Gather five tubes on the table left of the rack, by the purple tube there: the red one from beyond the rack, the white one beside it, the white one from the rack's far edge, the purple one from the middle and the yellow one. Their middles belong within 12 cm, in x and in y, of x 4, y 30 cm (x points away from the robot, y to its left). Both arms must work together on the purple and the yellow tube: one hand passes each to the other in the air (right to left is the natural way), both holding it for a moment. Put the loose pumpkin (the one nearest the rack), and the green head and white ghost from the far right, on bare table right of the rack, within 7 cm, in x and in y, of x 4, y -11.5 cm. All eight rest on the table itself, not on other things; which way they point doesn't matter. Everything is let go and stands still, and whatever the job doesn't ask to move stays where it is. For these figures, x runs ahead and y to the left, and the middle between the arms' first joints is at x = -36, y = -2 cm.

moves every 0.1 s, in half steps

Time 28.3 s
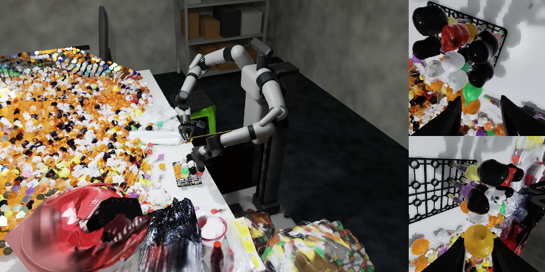C534 R473774636512564424533425442025e492709746 L484775593472587540540549422039e570698574

L463472570525504503500
L463474571525504503500
L463474571522506504500
L464476574524506505500
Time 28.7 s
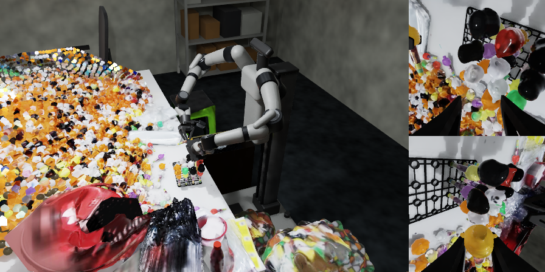C534 R473774636512564424533425442025e492709746 L478771604471580552538560429039e566701575

L462478573524504505500
L466482568522504504500
L480488548516504502500
L483488540512502502500
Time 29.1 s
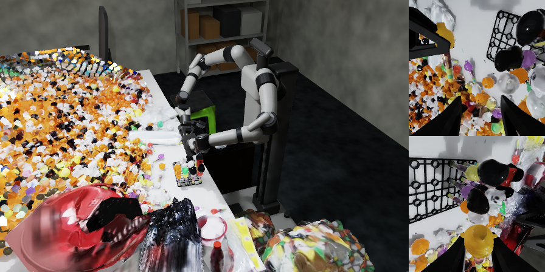C534 R473774636512564424533425442025e492709746 L472768615471572563535569437039e560705576

L482486538507500503500
L481486540507502503500
L485492533506502500500
L488492532506502500500
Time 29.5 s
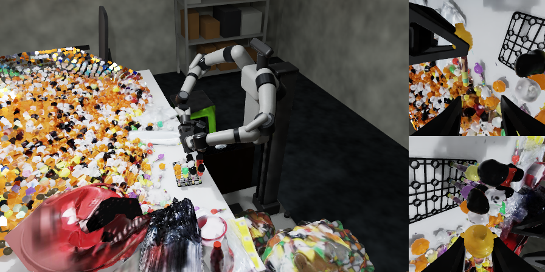C534 R473774636512564424533425442025e492709746 L469767621471569567534573440039e558707577

L489492524
L491494518
L493496519504500501500
L495498519
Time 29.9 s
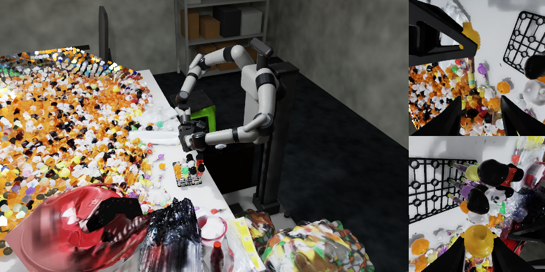C534 R473774636512564424533425442025e492709746 L467766623470568567534573441039e557707577

L492494521
L492494521
L496494518
L499498515
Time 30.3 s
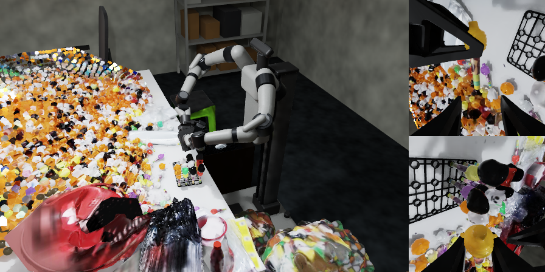C534 R473774636512564424533425442025e492709746 L466766624470567568534574442039e556708578

L500498511
L500498511
L500498511
L500498511
L500498506
L500498504
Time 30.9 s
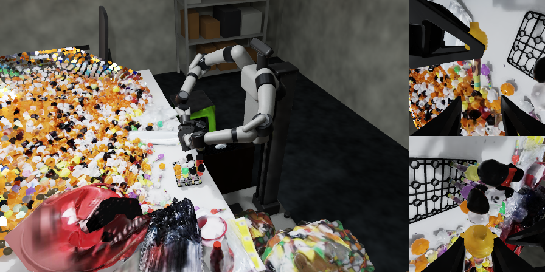C534 R473774636512564424533425442025e492709746 L466766625470567568534574442039e556708578

L500500504
L500500504
hold
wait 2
L497510518502502501493
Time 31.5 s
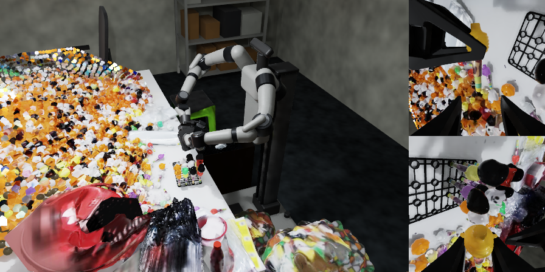C534 R473774636512564424533425442025e492709746 L466766626470567568534574442038e556708578

L493520529502500501493
L496518528502502501494
L497518520
L494516515
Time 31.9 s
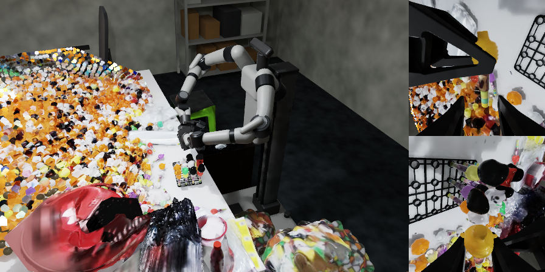C534 R473774636512564424533425442025e492709746 L465769631470566569533575443033e554711579

L493516514
L496518509
L497514507
L498512506
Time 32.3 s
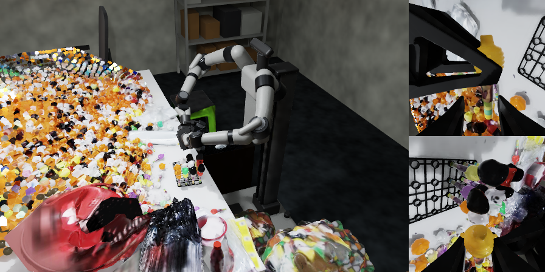C534 R473774636512564424533425442025e492709746 L464771634470565570533575443033e553713580

L496512505
L496512505
L498512506
L498512499
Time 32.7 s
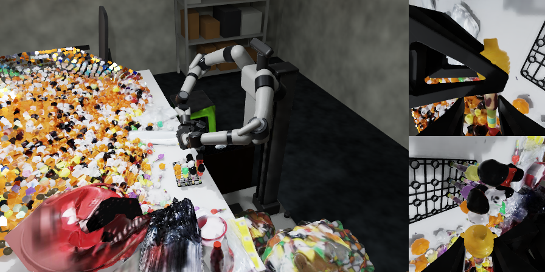C534 R473774636512564424533425442025e492709746 L463772636470565570532576443033e552714580

L501510498
L500506496
L500506494
L500506494
L500506494
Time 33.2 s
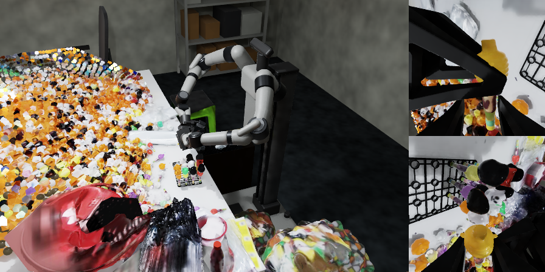C534 R473774636512564424533425442025e492709746 L463772636471566570533575443033e552715580

L500504496
hold
hold
hold
L500500500500500500467
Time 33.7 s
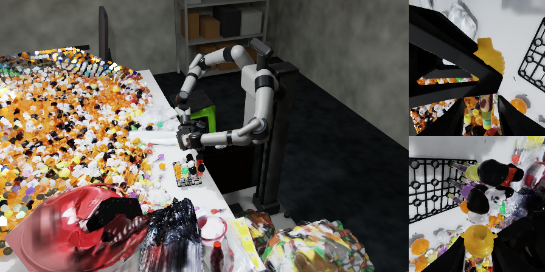C534 R473774636512564424533425442025e492709746 L463773636470566569533575443033e552715580

L500498500500500500467
L499498502500500500482
L499494504502500501490
L499496502503500499490
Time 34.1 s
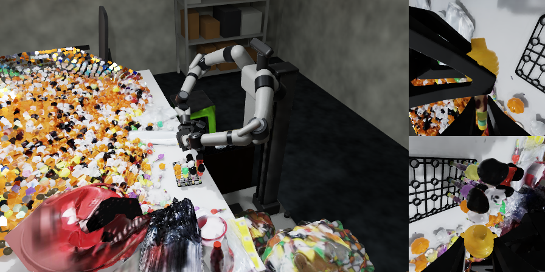C534 R472774636512564424533425442025e492709746 L463774635471567568533574442010e552715580

L499496502501500498490
L499496504
hold
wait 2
R500500500500500500519
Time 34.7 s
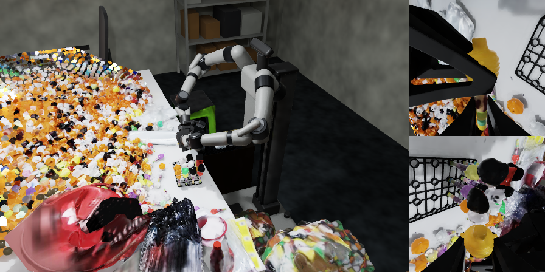C534 R472774636512564424533425442025e492709746 L463774635471567569534574442010e552715580

R500500500500500500519
R500500500500500500517
L501504496
L501504496
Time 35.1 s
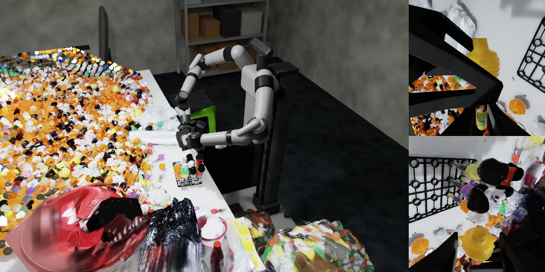C534 R472774636512564424533425442042e492708747 L463773636471567569534574442010e552714580

L501502496
L503502497
R494486521 L505492487
R491472541 L509482476
R478480564505508498500 L510480461
R466496575508514496500 L507482452
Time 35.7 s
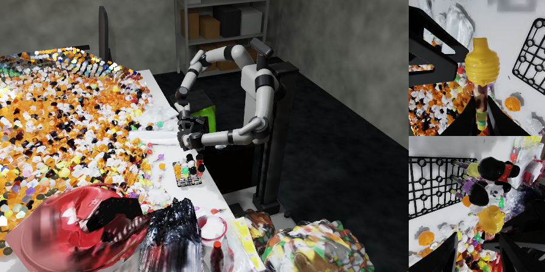C534 R470770643511564424531425441042e495704750 L465772632473567569534574442010e553713579

R466504575510514495500 L505484453
R466508573512518492500 L501486441498492499490
R464512572515522489500 L501488434495490496490
R472516564514520490500 L502488439493492495490
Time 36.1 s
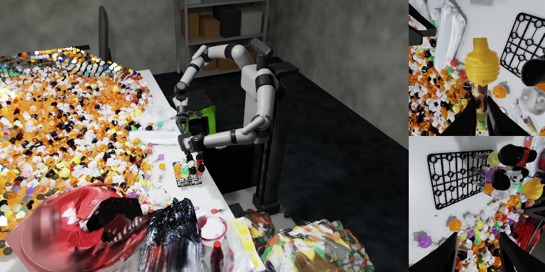C534 R465771655507569428519428433042e498699756 L467771622472569567538572442010e555710578

R467518565514520490500 L502490439489490494490
R463518570517524489500 L503492435489488489490
R467518566516522491500 L502494437491488490490
R468518567514522490500 L506502438491488490490
